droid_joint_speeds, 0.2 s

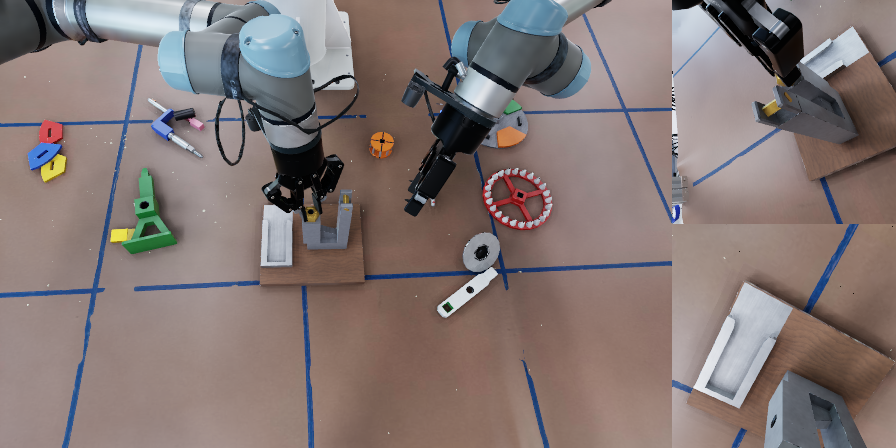R joints 33 -39 87 -87 102 223, 525 4 150, 24 11 -96, -43 91 0, 26. L joints -40 -112 -102 -134 -100 44, 546 165 200, 47 -45 -76, -72 30 -62, 88. Camera 863 -5 804, -43 7 -90, 7 100 4

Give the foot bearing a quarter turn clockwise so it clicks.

[0.00, 0.00, 0.00, 0.02, 0.00, -0.04, 0.95, 0.00, 0.00, 0.00, 0.00, 0.00, 0.00, 0.01]
